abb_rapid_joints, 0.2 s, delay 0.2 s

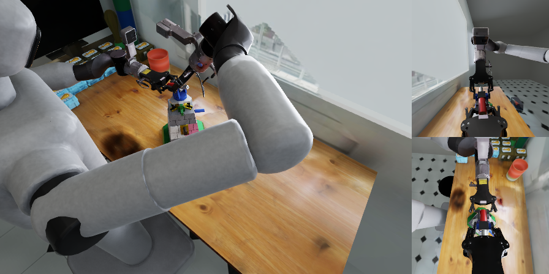R joints 113 34 -107 -90 66 32 55, 411 14 280, -7 57 -82, 99 13 0, 42. L joints -25 51 35 -99 -57 1 -52, 406 50 263, 14 -99 4, -99 -14 1, 22. Camera 49 -447 735, 45 43 -78, 69 -73 0
T_ROB_R: MoveAbsJ [112.6,33.7,-107.1,-90.0,66.1,32.1,55.4], vmax, fine, tool0;
T_ROB_R: g_MoveTo 42.1;
T_ROB_L: MoveAbsJ [-25.0,51.1,35.4,-98.9,-57.1,0.6,-52.4], vmax, fine, tool0;
T_ROB_L: g_MoveTo 21.8;

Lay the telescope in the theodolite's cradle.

T_ROB_R: MoveAbsJ [112.6,33.6,-107.2,-89.9,66.1,32.2,55.5], vmax, fine, tool0;
T_ROB_R: g_MoveTo 0.0;
T_ROB_L: MoveAbsJ [-24.2,50.3,35.3,-98.1,-57.5,-0.9,-52.9], vmax, fine, tool0;
T_ROB_L: g_MoveTo 34.6;
